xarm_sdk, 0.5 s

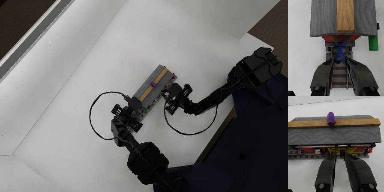R 261 -22 101, 77 -4 -64, -6 -100 -1, 17. L 327 134 59, -2 -50 -87, -100 4 0, 27. Camera 177 251 1280, 13 -17 -98, -80 -60 0
right.set_servo_cartesian([261.4, -21.6, 101.0, -178.7, -50.2, -4.5])
right.set_gripper_position(211)
left.set_servo_cartesian([327.4, 133.6, 59.5, -180.0, -29.9, -92.4])
left.set_gripper_position(331)

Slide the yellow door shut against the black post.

right.set_servo_cartesian([259.6, -4.6, 100.6, -179.4, -50.2, -3.0])
right.set_gripper_position(199)
left.set_servo_cartesian([327.4, 133.6, 59.5, -180.0, -29.9, -92.5])
left.set_gripper_position(0)
